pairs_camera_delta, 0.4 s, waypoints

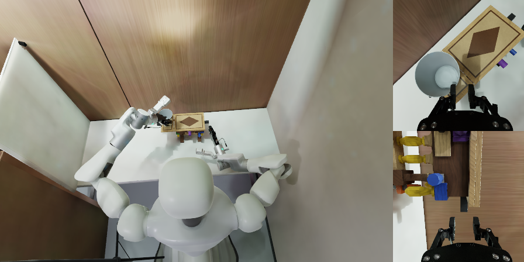R 91 -10 1353, -30 -81 51, -4 -52 -85, 29. L -178 -71 1224, 36 -6 93, 76 59 -26, 19. Camera 1298, -3 -52 -85

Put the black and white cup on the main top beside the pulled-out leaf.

R: position x=+0 y=+0 z=+0 rotation rx=+0.1 ry=-0.1 rz=+0.0 grip=+1 | L: position x=-11 y=+8 z=-15 rotation rx=+0.3 ry=-0.1 rz=-0.1 grip=+1
